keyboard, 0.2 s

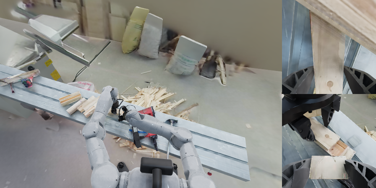R -106 1015 581, -36 76 54, 83 -2 56, 55. L -179 1059 646, 7 100 0, 9 -1 100, 46. Camera 1090, 2 78 62, 100 -3 0

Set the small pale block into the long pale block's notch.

R> d2 w11 q8 x16 L> x12
